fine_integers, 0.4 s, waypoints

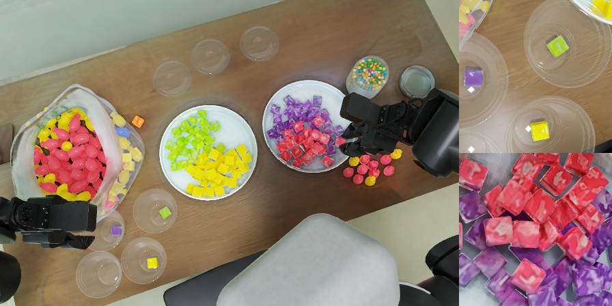R 314 -317 29, 22 26 -94, 75 -66 0, 19. L 349 275 139, -13 -28 -95, -91 42 0, 35. Camera 165 47 1105, 21 -9 -97, -41 -91 0
31371,-31723,2907,-26908,-12252,-4712,1936,34890,27528,13901,15429,-24160,2469,3501

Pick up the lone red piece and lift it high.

31149,-32068,8508,-26922,-12282,-4733,1358,34886,27511,13884,15434,-24152,2467,3580
